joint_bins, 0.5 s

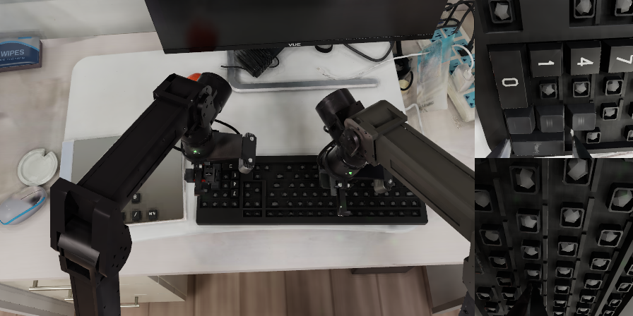R joints 28 106 82 -57 -11 120, 317 -91 25, 0 24 -97, -100 2 0, 0. L joints -25 117 101 -75 0 66, 350 138 27, -9 1 -100, -100 2 9, 44. Camera 5 7 867, 40 7 -91, 0 -100 -8

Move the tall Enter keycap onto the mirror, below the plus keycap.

128 128 128 128 128 128 0 127 127 133 123 126 127 0
